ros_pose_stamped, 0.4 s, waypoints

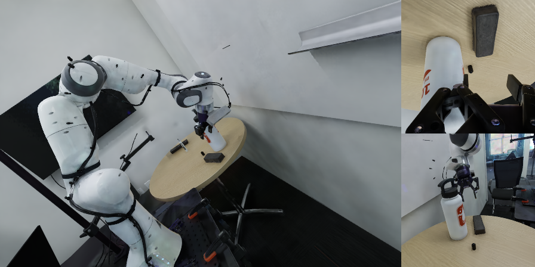R 371 -421 157, 46 33 -82, -38 91 16, 61. Camera -626 -282 546, 93 -11 -34, -30 -78 -56
pose: {position: {x: 0.3714, y: -0.4207, z: 0.1569}, orientation: {x: -0.166, y: 0.940, z: 0.130, w: 0.267}}
gripper: {position: 0.0606}

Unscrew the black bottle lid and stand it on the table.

pose: {position: {x: 0.3989, y: -0.4569, z: 0.2960}, orientation: {x: -0.009, y: 0.987, z: 0.122, w: 0.109}}
gripper: {position: 0.0396}
